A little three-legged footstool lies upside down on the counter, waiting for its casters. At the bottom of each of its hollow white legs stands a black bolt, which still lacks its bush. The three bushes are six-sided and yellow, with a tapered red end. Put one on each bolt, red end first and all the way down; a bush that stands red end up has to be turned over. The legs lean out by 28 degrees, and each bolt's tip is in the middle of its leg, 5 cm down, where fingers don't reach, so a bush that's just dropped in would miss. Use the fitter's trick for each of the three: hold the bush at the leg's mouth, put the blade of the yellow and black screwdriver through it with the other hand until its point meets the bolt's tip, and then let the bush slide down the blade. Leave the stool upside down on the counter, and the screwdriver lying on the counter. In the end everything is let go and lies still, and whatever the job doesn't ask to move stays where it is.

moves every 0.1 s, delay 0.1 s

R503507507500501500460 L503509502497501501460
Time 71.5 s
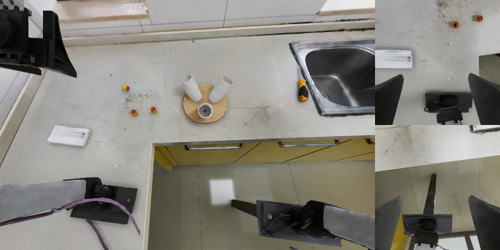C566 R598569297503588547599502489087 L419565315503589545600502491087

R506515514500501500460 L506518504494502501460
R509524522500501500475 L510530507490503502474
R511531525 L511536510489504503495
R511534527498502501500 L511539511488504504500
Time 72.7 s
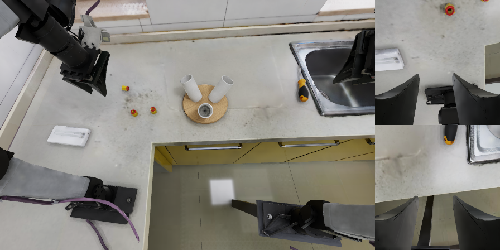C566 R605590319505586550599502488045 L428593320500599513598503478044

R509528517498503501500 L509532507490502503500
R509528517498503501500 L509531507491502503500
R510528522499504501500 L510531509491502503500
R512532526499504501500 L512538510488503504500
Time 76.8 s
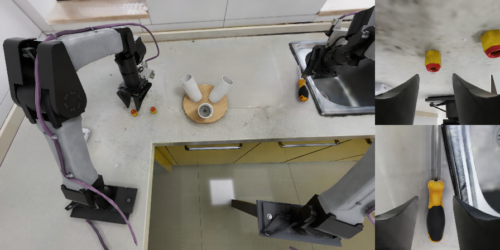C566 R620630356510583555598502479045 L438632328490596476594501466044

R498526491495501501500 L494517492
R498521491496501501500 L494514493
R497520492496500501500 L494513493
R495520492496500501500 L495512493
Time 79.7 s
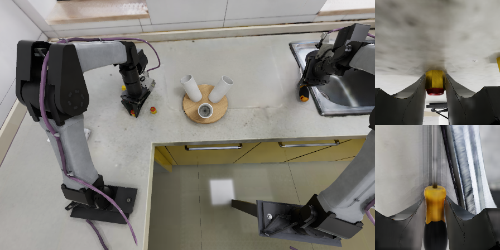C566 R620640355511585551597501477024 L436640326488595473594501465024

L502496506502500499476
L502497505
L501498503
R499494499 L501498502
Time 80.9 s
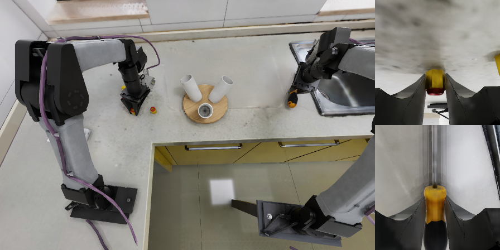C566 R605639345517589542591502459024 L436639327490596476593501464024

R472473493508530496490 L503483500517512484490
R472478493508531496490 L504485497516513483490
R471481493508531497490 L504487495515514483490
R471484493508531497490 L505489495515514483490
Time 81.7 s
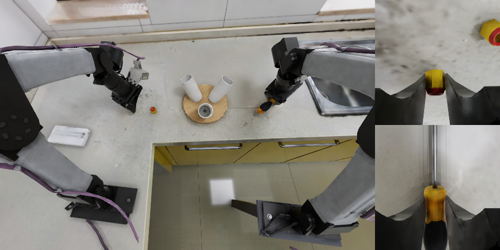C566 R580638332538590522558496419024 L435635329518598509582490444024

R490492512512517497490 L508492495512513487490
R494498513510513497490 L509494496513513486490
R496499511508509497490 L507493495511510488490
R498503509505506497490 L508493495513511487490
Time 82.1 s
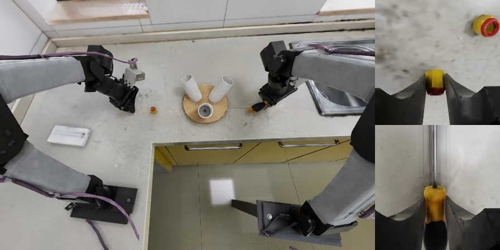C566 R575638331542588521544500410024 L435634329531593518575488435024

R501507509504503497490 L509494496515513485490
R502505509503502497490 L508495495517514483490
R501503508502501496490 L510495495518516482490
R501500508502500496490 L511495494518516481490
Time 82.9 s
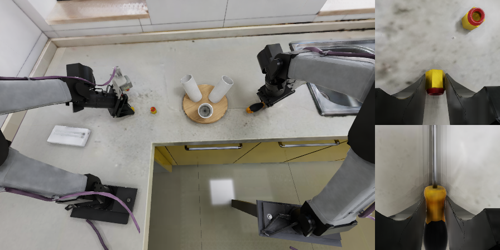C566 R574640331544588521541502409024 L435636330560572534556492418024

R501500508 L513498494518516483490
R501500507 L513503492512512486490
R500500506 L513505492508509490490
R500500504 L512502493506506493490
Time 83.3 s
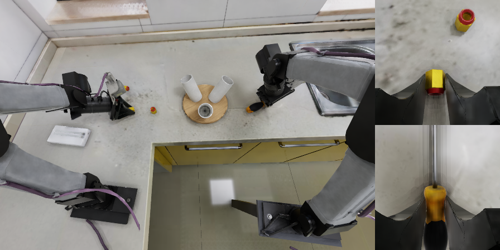C566 R575640332546586522541502409024 L436637330573558537546498411024

R500500502 L509500493504504494490
L508500492502503495490
L507500492501503496490
L507500492500502496490
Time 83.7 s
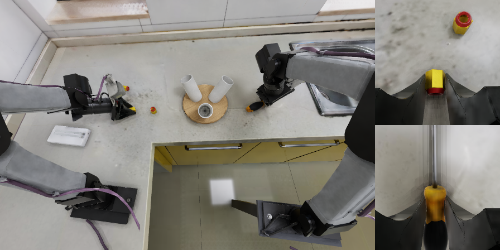C566 R575640333546586522541502409024 L437637330575555537544500410024

L507500492500502496490
L506500494500502497490
L504499497
L502499499
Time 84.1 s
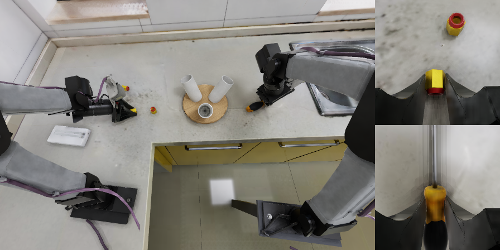C566 R575640333546586522541502409024 L438637328577553535542499409024

hold
hold
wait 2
R499500500500500501521 L500500500500500500520
R499500500500500501521 L500500500500500500520
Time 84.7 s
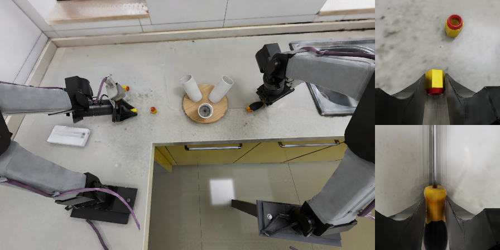C566 R575640333546586523541502409024 L438637328578552535542499409025

R499500500500500501518 L500500500500500500518
R500501497
R500500497
R500501497
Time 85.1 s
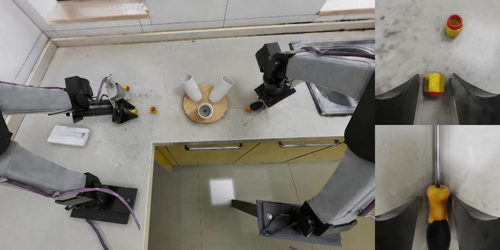C566 R574640334545586524541503409043 L438637328578552535542499409043

R500501497
R500501497
R500500497
R500501497
R500501498
R498494497 L501500499499500503500
R497488496 L502500499497500505500
R494476497499500502500 L501500500495500512500
R490464501501500503500 L499498501493499518500
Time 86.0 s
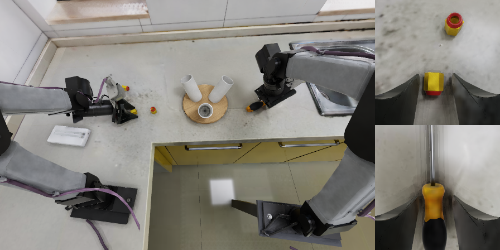C566 R574640331545587520540500409043 L438638328577554534542499409043

R491458509501499508509 L497496504492499523500
R493456514501499513509 L493496508492497526500
R495457515500499517505 L491495510493497528500
R498461512498498519500 L489495510493496528500
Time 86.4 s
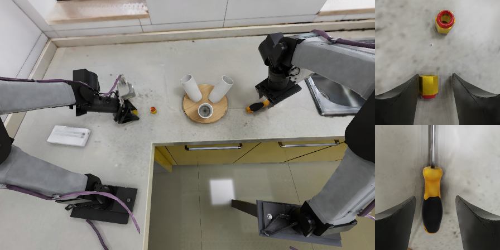C566 R571631329537592512540496408052 L440638326566571525539496408043

R497465509497497521500 L488495510493496528500
R494469507497496521500 L488495511494496528500
R493475506498496518500 L489497512494496528500
R494479507501496514500 L489500511493496528500
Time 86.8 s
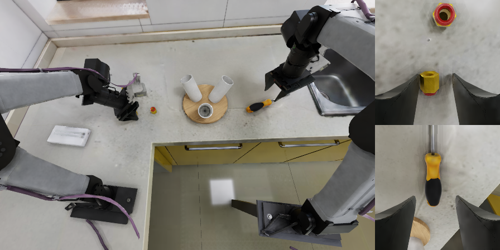C566 R572620330518598505539497408052 L440637325546587516539496408043

R495486507501483508500 L489503509493496528500
R497490506500471504500 L489502509494496528500
R499493506499452500500 L489501510494497528500
R501494505498438498500 L489500510494497528500
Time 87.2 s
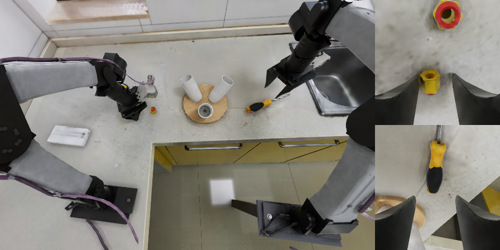C566 R571617330507600504553499415052 L439639325523597506539496408043

R503494504498429497500 L490500510497497523500
R501494504498424496500 L490500509499496519500
R499493504497421496500 L491499508500496514500
R500493504497421496500 L493498507501497510500
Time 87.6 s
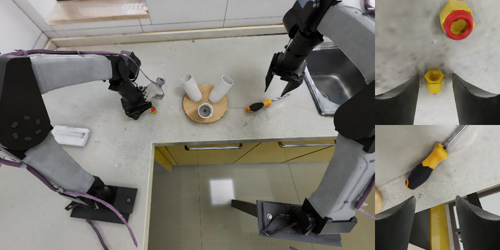C566 R573617330506600503593496463052 L438640326505600500540498409043

R501493506497420496500 L495498506501498507500
R502493506497420496500 L497497506501499505500
R502494506497420496500 L498497506501499504500
R502494504496420496500 L499497506501499504500
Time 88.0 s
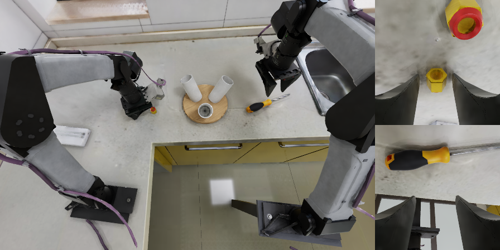C566 R575617331505600501593494537052 L437640326500600499542499409043

R502490504497420496500 L499497506502499503500
R500483506500420498500 L500497504
R499479508501420498500 L500498503
R499479508500420498500 L500498502
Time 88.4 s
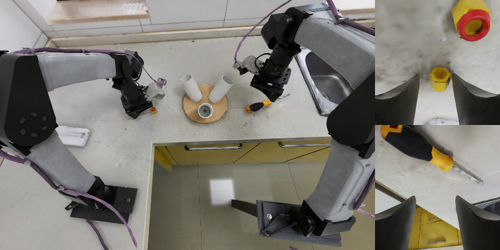C566 R576620332506600497542500591052 L436640327497600500542501409043

R498482508500428498500
R497484508501436498500
R495493507503456499500
R493500506504472499500
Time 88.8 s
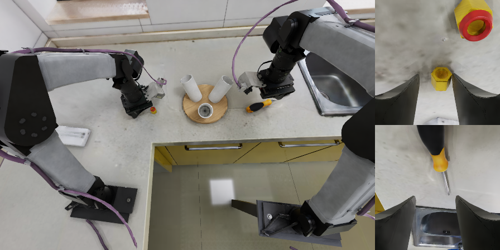C566 R576619335507600498478503598052 L436639328497600501543502410043

R493504504503484500500
R494499503503490500500
R494497503504493500500
R495499503504495500500
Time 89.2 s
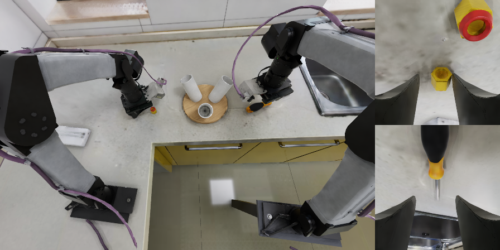C566 R575623336507600499464503593052 L436639328497600501543502410043

R495499501503496500500
R495498501503496500500
R495499502503496500500
R495500502503496500500
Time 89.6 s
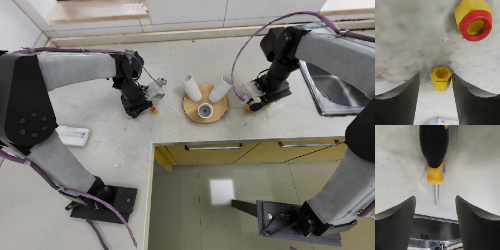C566 R575626336507600499463503593052 L436639328497600501543502410043

R495500502503497500500
R495498501503497500500
R495496501503497500500
R495494502503497500500
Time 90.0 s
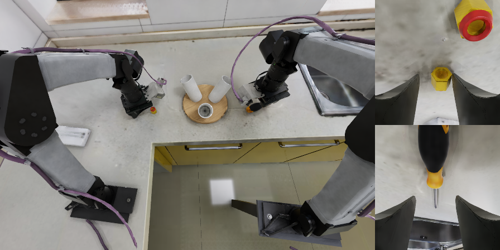C566 R575628336507600500463503593052 L436639328497600501543502410043

R495492502503497500500
R495492503503497500500
R495492503503497500500
R496492503503497500500
R498493502503498500500
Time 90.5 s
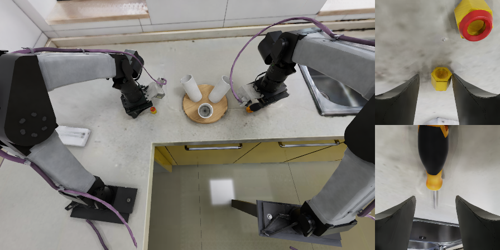C566 R574628336507600500462502592052 L436639328497600501543502410043

R499493501
R500494500
R500497500
hold
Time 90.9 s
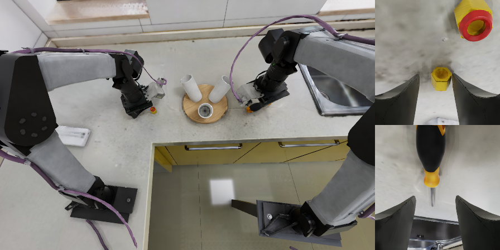C566 R574626336506600503460500592052 L436639328497600501543502410043

hold
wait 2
R503508500500501500500 L501499499500501500500
R505516498500503499500 L501499498500503500500
R506528496499504499500 L502499496500504500500
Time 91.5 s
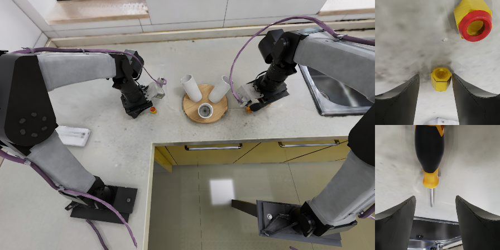C566 R574628337506600504460499592052 L436639328497600501542502409043

R507537496498504499500 L502499495500504500500
R507534496497504499500 L502500494500503500460
R507531495496503499500 L501501493499503500460
R507525495495503499500 L500503492498502500476
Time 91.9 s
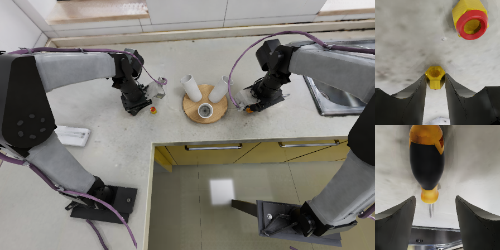C566 R574634337506600506461496592052 L437638328498600502540503408024

R507521494495503499500 L500504491498502501476
R507517495496503499500 L500503491498501501476
R507516496496503499500 L499503493
R507514496496503499500 L499503495
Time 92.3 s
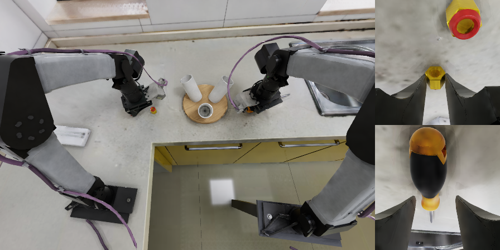C566 R574637336506600506461497592052 L437639327498600501539502408024

R507514496496503499500 L499503496
R505511497497503499500 L501498497499500499490
R504507498498502500500 L503493498500500498490
R503503499 L516484500503500492490
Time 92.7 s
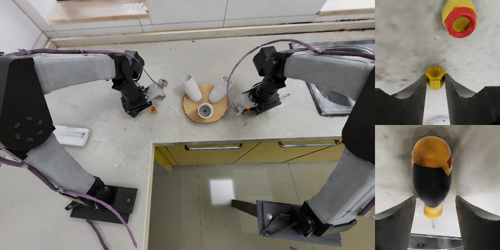C566 R574640335507600503461500592052 L437638326498600501539502408024

R502501500 L528475503506501486490
L538470502508502480490
L542471501508501478490
L533479499505500481490
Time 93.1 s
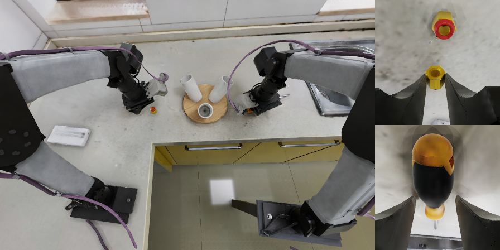C566 R575640335507600502462500593052 L444631326510599507536503407024

L534479499504501481490
L536477497504502480490
L533478498504502482490
L535474496505503481490
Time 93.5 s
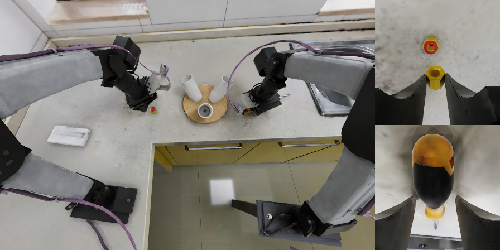C566 R575640335507600502462500593052 L454625326528595512534502406024

L536473495505503480490
L531476494504503482490
L534477495505504480490
L538480496507505479490
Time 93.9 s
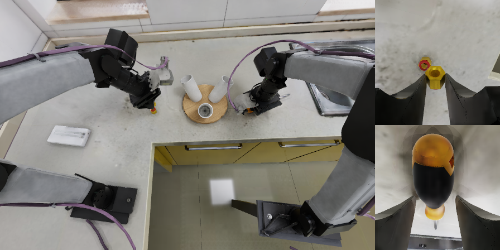C566 R575640335507600502463500593052 L463617324545588517530503405024

L543483493509507478490
L543484491510508478490
L541484486509509478490
L538484484508509478490
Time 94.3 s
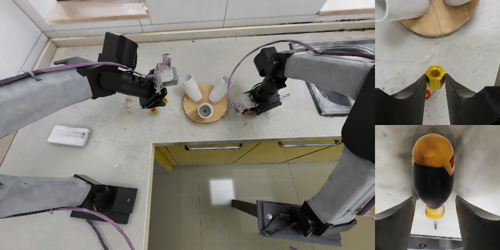C566 R575640335507600502463500593052 L476613324564572526524513404025

L536483479507510479490
L534482476506511480490
L531481472506512480490
L528480470506513480490
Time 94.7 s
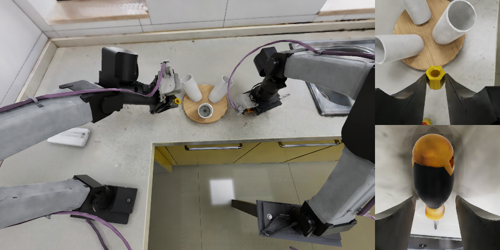C566 R575640335507600502463500593052 L487608319581552527517523404025

L525483470505515482490
L524486473504516483490
L523493484504518485490
L522499492503520486490
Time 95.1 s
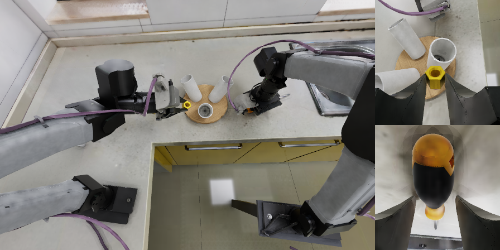C566 R575640335507600502463500593052 L495601312593531519508533406024

L520509496502522488490
L516515495501523490490
L512516493503522491490
L510514495505521491490
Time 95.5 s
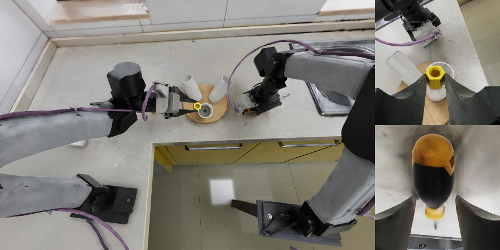C566 R575640335507600502463500593052 L503602311599516499493540409024

L511511496503516493490
L512510498501510496490
L513504501500506498490
L513502503500504498490
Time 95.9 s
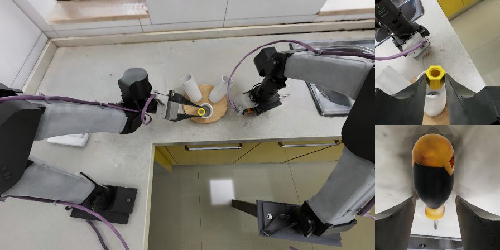C566 R575640335507600502463500593052 L506607309598510485482545412024

L514500504500503498490
L510500505
L510500506
L511499507
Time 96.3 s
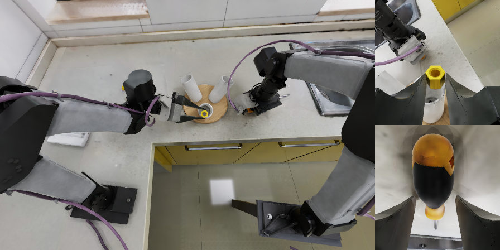C566 R575640335507600502463500593052 L509608308598509482480545413024

L513500508
L512500509
L510500510
L507499511
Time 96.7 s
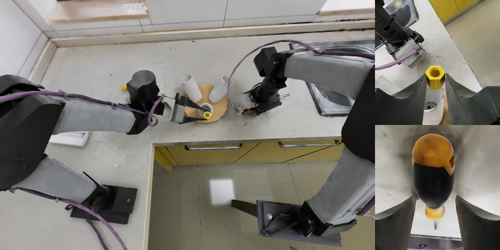C566 R575640335507600502463500593052 L511608307598509481479545413024

L506498511
L506498511
L506498511
L504499508
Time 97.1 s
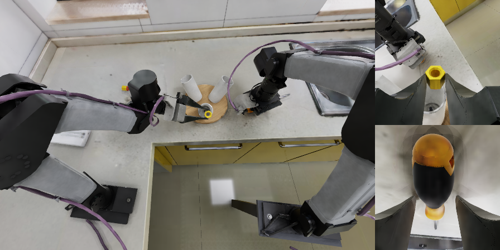C566 R575640335507600502463500593052 L512608308598509481479545413024

L502500504
L501500502
hold
hold
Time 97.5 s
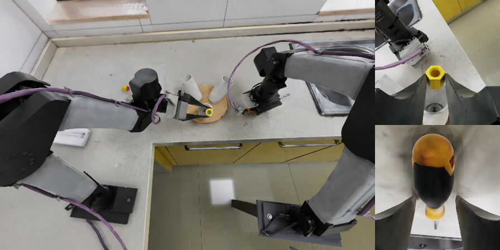C566 R575640335507600502463500593052 L512608309598508482480545413025

hold
hold
R500500500500500500460
R500500500500500500460
R500500500500500500466
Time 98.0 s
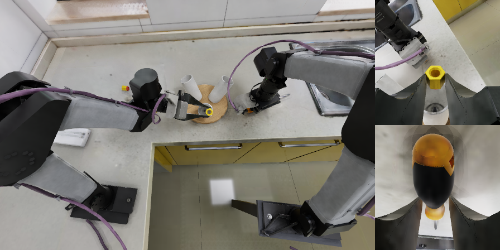C566 R575640335507600502463500593029 L512608309598508482480545413025

R500500500500500500477
R500500500500500500477
R500500500500500500477
R498493499
R496487499
R486474495500498506490
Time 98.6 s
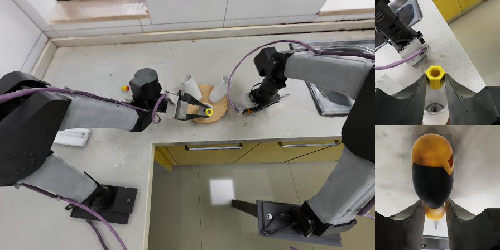C566 R575640335507600502463501593024 L512608309598508482480545413025

R477461492501497511490
R465451487502496519490
R454441486505494525490
R445438484505493529490
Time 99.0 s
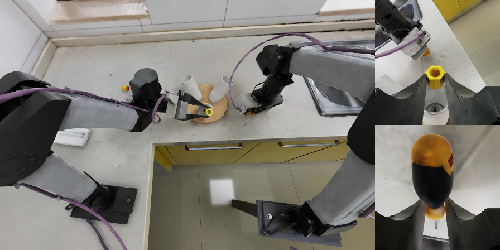C566 R572634329499600494462505592024 L512608309598508482480545413025

R440441480504492530490
R439444477503491531490
R439444475502491532490
R440442474502491532490
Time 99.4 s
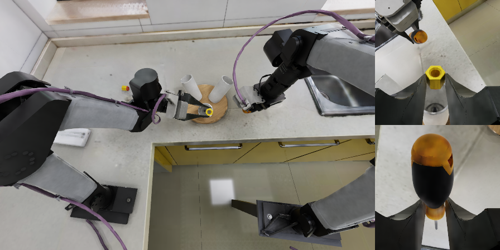C566 R558620321474596492457496590024 L512608309598508482480545413025

R439440474502491533490
R439439472502492533490
R439439471502492533490
R440438469501492533490
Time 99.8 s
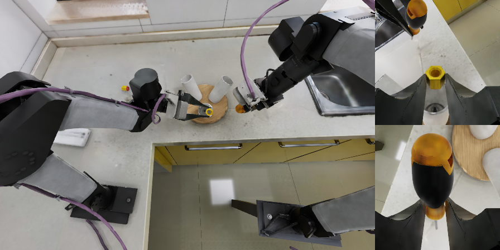C566 R543608313450586487454486588024 L512608309598508482480545413025

R441437467500492533490
R443436466500492534490
R444435464499492534490
R445434462498493534490
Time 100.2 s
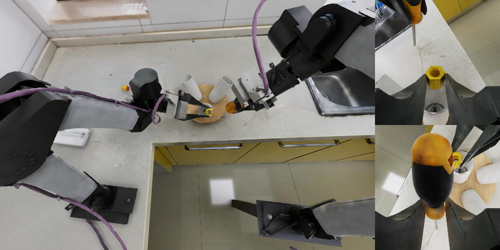C566 R528595306430569482453475585024 L512608309598508482480545413025

R460448470498495526490
R462449467496494525490
R464456468495494524490
R461458465494493525490
